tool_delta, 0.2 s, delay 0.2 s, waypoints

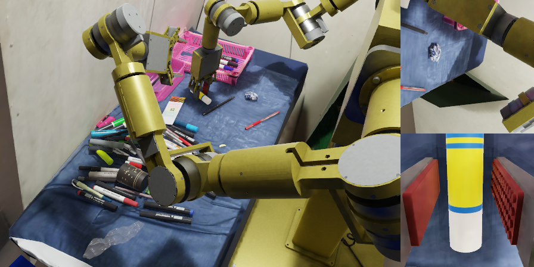R 0 844 957, -12 99 9, 75 3 66, 33. L -53 599 825, 41 60 69, 15 -78 60, 82. Camera 865, 0 74 67, 100 0 0

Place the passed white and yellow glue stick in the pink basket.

R505505480500500500502 L500500501500500500501
